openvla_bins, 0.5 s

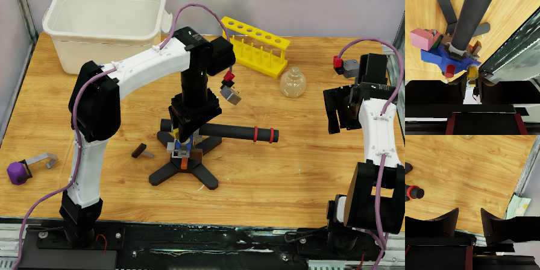R 341 -25 1365, -11 5 99, 98 -18 11, 55. L -46 -6 1342, 3 70 72, 48 62 -62, 27. Camera 1199, 0 -64 -77

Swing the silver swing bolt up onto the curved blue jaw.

131 131 132 125 131 132 158 128 128 128 128 128 128 0
